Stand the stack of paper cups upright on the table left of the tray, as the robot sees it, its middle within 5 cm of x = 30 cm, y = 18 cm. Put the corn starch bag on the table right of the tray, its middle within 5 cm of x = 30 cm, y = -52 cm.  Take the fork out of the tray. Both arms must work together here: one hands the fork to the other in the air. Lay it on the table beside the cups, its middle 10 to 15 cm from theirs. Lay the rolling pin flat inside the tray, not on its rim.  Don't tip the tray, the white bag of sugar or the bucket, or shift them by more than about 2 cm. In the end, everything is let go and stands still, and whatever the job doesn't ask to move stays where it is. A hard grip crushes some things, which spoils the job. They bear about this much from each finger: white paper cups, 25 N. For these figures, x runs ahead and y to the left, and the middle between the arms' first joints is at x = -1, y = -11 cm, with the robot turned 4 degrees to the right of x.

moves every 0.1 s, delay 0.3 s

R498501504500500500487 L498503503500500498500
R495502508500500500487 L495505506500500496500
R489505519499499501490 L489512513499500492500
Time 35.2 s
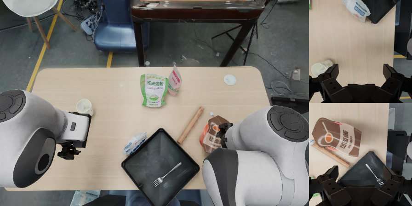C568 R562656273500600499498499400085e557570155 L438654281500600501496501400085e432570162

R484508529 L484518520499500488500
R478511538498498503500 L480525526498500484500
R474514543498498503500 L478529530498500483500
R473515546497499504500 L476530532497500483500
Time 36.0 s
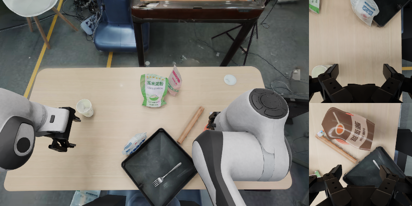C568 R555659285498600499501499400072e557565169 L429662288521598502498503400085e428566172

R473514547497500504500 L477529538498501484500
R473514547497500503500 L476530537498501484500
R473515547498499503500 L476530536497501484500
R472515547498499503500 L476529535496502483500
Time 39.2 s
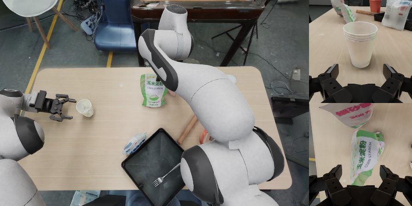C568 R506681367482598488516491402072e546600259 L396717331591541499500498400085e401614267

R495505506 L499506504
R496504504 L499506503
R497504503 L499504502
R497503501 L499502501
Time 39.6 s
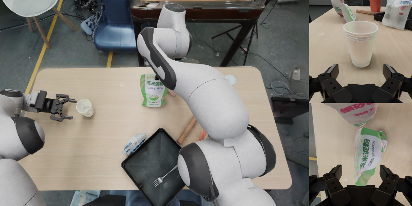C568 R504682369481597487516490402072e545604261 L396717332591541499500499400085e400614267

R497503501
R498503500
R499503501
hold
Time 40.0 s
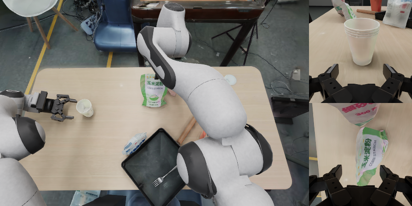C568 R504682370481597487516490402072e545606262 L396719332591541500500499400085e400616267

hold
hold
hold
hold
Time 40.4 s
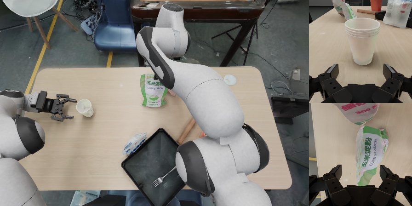C568 R503683370481597486516489402072e544607263 L396719333591541500500500400085e400616267

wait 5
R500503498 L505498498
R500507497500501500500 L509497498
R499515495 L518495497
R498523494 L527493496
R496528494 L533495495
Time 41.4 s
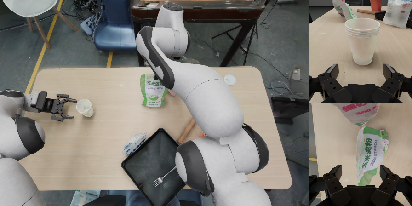C568 R503683370482597486516489402072e544608263 L396719333591541500500500400085e400615267

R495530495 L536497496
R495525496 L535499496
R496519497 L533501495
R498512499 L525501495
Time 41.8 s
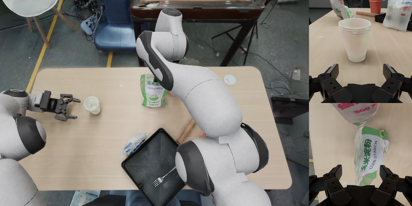C568 R503688369482597485515488402072e544608263 L402718332592539499499499400085e402613267

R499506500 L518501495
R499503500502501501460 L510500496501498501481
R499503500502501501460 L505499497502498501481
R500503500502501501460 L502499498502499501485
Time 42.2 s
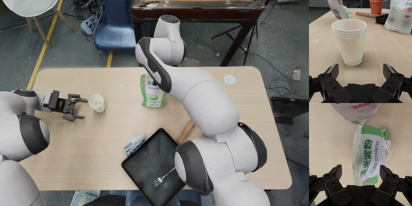C568 R502693368482597485515488402072e544608263 L411719333592539498499499400085e406610268

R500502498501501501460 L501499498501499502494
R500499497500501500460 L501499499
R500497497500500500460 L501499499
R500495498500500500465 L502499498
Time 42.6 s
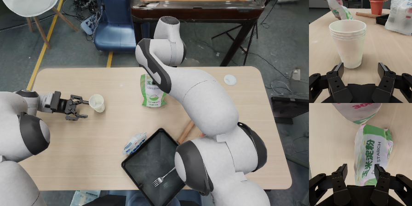C568 R502694368482597486515489402052e544608263 L413719332592539499499499400066e407609267

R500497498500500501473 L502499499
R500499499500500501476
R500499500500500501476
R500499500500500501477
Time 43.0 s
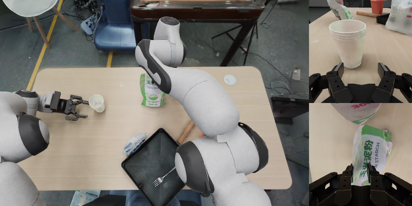C568 R502694368482597487515489402024e544607263 L413718332592540500500499400066e408608267

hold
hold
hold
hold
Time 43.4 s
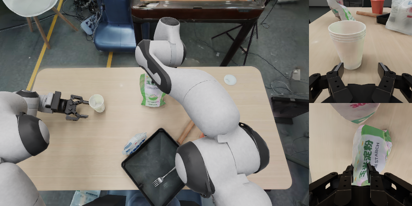C568 R502694367481597487514489402023e544607262 L414718332591541500500499400066e408607267

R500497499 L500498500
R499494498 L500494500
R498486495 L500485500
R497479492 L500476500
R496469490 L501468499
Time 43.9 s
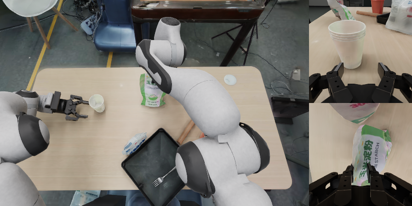C568 R502694367481597487514489402023e544607262 L413718332591541500501500400066e408607267

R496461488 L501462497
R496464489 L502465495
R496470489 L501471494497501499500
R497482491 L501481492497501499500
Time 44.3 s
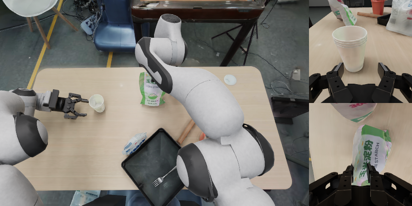C568 R501689367480597488514491401023e544603260 L413713333591542502501502400066e409604265

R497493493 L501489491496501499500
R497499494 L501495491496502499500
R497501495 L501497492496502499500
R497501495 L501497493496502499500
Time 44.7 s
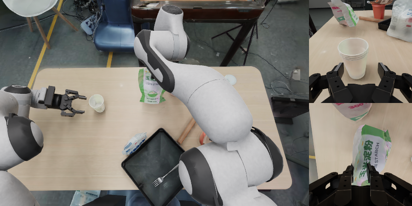C568 R501680365480597489515492401023e545599258 L413706334591541503502504400066e410599263

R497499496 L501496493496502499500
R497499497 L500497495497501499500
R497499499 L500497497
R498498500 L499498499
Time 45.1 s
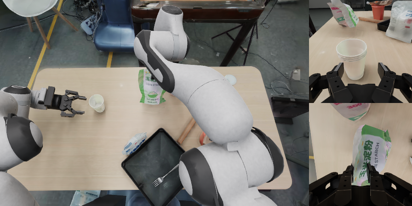C568 R501680364480597488515491402023e545598258 L413705333591541502501502400066e410599262

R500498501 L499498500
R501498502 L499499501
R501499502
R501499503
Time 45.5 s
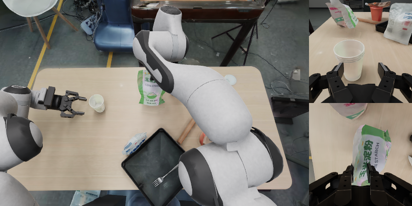C568 R500680363480597487515489402023e545598258 L414705332591540501501500400066e410599262

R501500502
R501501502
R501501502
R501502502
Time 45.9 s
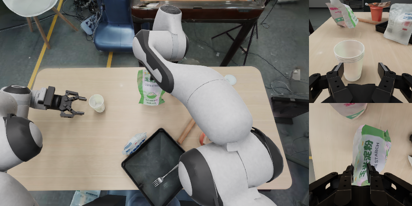C568 R500680363480597487515489402023e545598257 L414705332591540501501500400066e410598262

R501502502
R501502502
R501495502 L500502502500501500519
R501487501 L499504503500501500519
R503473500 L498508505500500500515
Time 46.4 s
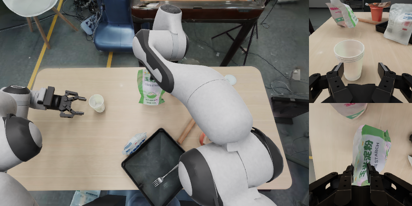C568 R500679364480597487515489402023e545598257 L413705332591540501501500400066e410598262

R504462498500501499490 L497512507500500500507
R505459497 L497514508
R511457491500502499490 L496519511
R517457486500504500490 L496522513
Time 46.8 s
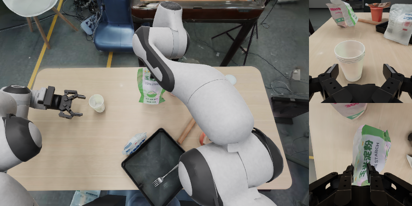C568 R500675364481597486515489402023e545598257 L413705332592540501501500400085e409599262

R517467486500503500490 L496520513
R524476479500505500490 L496522514
R528485471500506500490 L495523516
R533491463499507500490 L498523516
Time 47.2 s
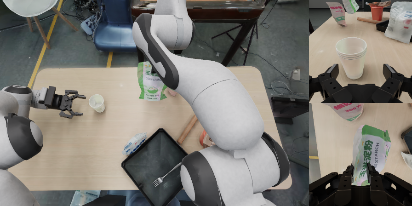C568 R503663363481597487512489401023e546595255 L413707333592540500500500400085e408601263

R536492459500508501490 L500522516
R537492457501509502490 L507519514
R537493455501509502490 L512517513
R536493454501509502490 L516514511
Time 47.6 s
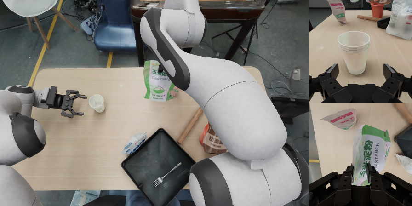C568 R511657359482598488507489401023e549588250 L412711335592540499499500400085e407605265

R535493454502509503490 L519514509
R534494455502509503490 L520513508
R534494455502509503490 L522514505500498502500
R534494455502509503490 L523514504500498503500
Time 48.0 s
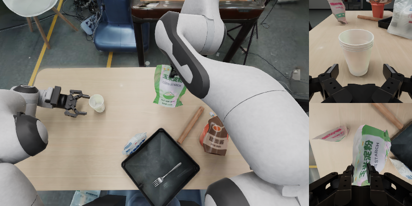C568 R523654350482598488499488401023e553578240 L415714337592539499499500400085e407607267

R534494456503509503490 L524513503500498503500
R534494457503509503490 L524511502500497502500
R533494458503509503490 L523509502500497502500
R533494458503508503490 L518508501500497502500
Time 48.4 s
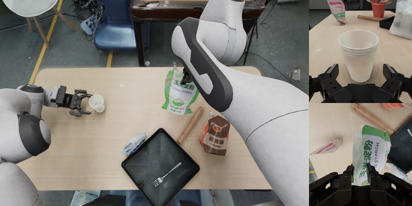C568 R535652341481598489490487401023e556572229 L421716338592539498498500400085e409607267

R532494459504508502490 L514506501500497503500
R532495459504508502490 L508504501501497503500
R531495460504508503490 L505503502501497503500
R532497460504508503490 L503503502501497502500
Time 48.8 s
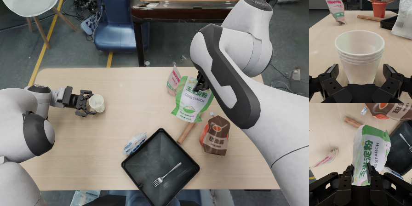C568 R547649332480598490481487403023e558567219 L427718338592538498498499400085e411607268

R532499460504508503490 L503503502501497502500
R532501461504508503490 L503504502501497502481
R532502461504508502490 L503504502501497502481
R532503462505507502490 L503503501500498502485
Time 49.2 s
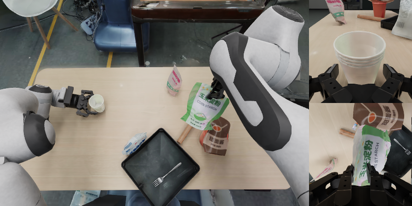C568 R558647323480598492473487405022e560564210 L428717338592539498498499400085e412607268

R532503462505507502490 L502502500500499502494
R532503461505507501490
R533504461504507501490
R533504462504506501490 L498498500
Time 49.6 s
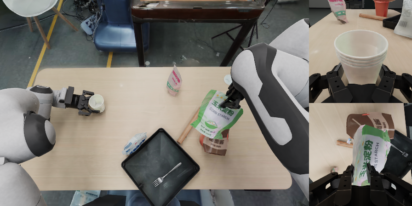C568 R570646314478597494464486408022e561562201 L429718339592540500500499400066e412606268

R534504462504506500490 L498495500
R534504462504506500490 L499489500
R533504462504506499490 L500484499
R533504462504506499490 L500479499
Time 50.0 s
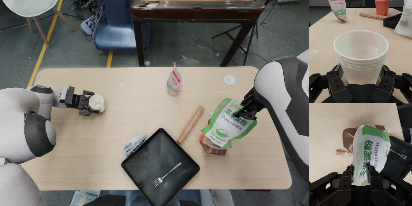C568 R580646306477597496457486411022e561562195 L429718339591541500500500400066e413606268

R533504462504506499490 L501475498
R533504462504506500490 L501473498
R532504463504506500490 L501472496
R532504463504506500490 L500477495
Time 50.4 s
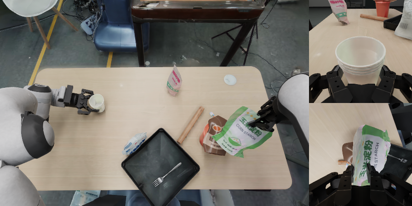C568 R592646297477597498449487415022e561562188 L429715339591541501501501400066e414603266

R531504463503506500490 L500481494
R529507465503505500490 L500488493498502499500
R525509468503504500490 L500494492498503499500
R518510475503502500490 L500497492497503499500
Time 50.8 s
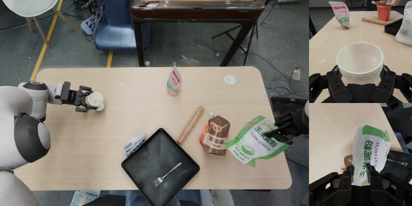C568 R605646287477597502441487420022e561562183 L429707340591541503502502400066e415598264

R512514481 L500499493497503499500
R508516486503499499490 L499499494497503499500
R506517489503499499490 L499498494498503499500
R505517491503499499490 L499498496498502499500
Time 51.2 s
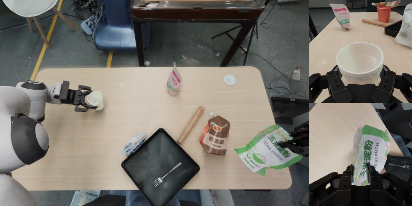C568 R614648279477597503436487424022e561562181 L429705340591541503503502400066e415597262

R505515493503499499490 L498499499
R505513494503498499490 L498499500
R505513495503498499490 L499499502
R505514496503498499490 L499500502
